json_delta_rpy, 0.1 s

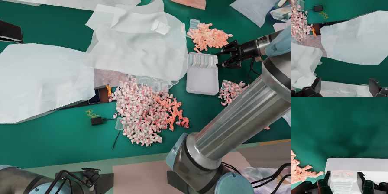R 549 -392 45, 11 70 -70, -99 15 0, 54. L 373 313 432, 48 1 -88, -1 100 1, 88. Camera 90 11 771, 36 -5 -93, -5 -100 4

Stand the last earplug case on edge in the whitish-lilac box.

{"right": {"position": {"x": -0.1, "y": 0.0, "z": -0.7}, "grip": 0.21}}
